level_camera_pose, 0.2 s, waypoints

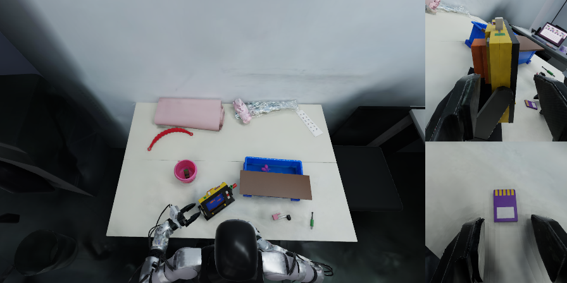R 132 1133 130, -47 64 61, 79 0 61, 43. L -86 1019 192, 82 0 57, 52 -42 -74, 49. Camera 1146, -1 88 47, 100 1 0
R533783282453564561579500561043 L479755298582500557552458426049

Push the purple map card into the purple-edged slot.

R533784284453565560579501561042 L479755298582501557552458426050
